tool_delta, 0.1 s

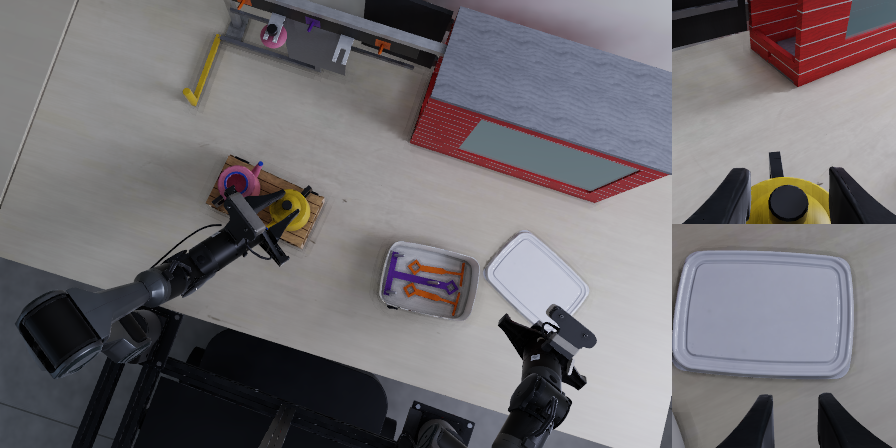R 356 1076 -55, 32 86 39, 77 1 -64, 21. L -91 1084 168, 74 34 57, 61 -1 -79, 38. Camera 1232, 0 99 12, 100 0 0

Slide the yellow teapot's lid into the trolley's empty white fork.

R500500500500500500501 L500500500500500500470
